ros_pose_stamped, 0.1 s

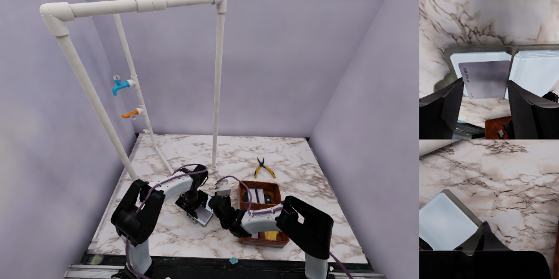R 313 23 28, 88 17 -45, 19 -98 1, 0. L 259 116 21, 2 -1 -100, 83 -56 2, 53. Camera -85 68 834, 71 0 -71, 2 -100 1
right_pose: {position: {x: 0.3133, y: 0.0231, z: 0.0276}, orientation: {x: -0.847, y: -0.083, z: -0.524, w: 0.047}}
right_gripper: {position: 0.0000}
left_pose: {position: {x: 0.2590, y: 0.1158, z: 0.0210}, orientation: {x: 0.882, y: 0.471, z: 0.004, w: 0.009}}
left_gripper: {position: 0.0531}

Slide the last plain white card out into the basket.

right_pose: {position: {x: 0.3015, y: 0.0137, z: 0.0064}, orientation: {x: -0.862, y: -0.112, z: -0.493, w: 0.023}}
left_pose: {position: {x: 0.2599, y: 0.1159, z: 0.0297}, orientation: {x: 0.882, y: 0.471, z: 0.007, w: 0.015}}
left_gripper: {position: 0.0481}
